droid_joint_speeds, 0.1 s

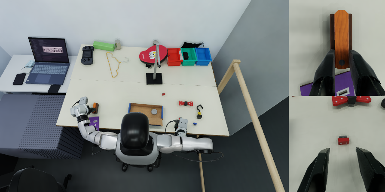R joints 9 -94 71 -32 67 -44 -42, 195 -274 51, 83 -15 -54, -17 -98 0, 36. L joints -24 52 14 27 7 72 -74, 278 335 40, 46 -30 -83, 4 -93 36, 18. Camera -186 -34 1072, 49 1 -87, 3 -100 1

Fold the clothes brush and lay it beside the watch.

[0.00, 0.00, 0.00, 0.00, 0.00, 0.00, 0.00, 0.56, -0.08, 0.41, -0.41, -0.96, -0.08, 0.71, -0.53, 0.95]
